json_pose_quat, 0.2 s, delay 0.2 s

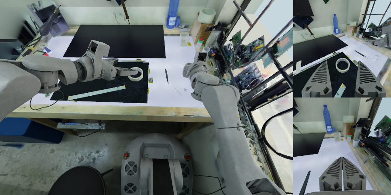R 749 -157 47, 84 -13 -53, -16 -99 0, 0. L 648 194 126, 67 -46 -59, -57 -82 0, 119. Camera 233 75 551, 49 2 -87, 4 -100 -1
{"right": {"position": [0.749, -0.157, 0.047], "rotation": [0.040, 0.871, -0.067, 0.485], "gripper": 0.000}, "left": {"position": [0.648, 0.194, 0.126], "rotation": [0.137, 0.850, -0.265, 0.434], "gripper": 0.119}}

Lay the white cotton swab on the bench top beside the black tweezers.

{"right": {"position": [0.714, -0.124, 0.038], "rotation": [0.022, 0.876, -0.041, 0.481]}, "left": {"gripper": 0.120}}
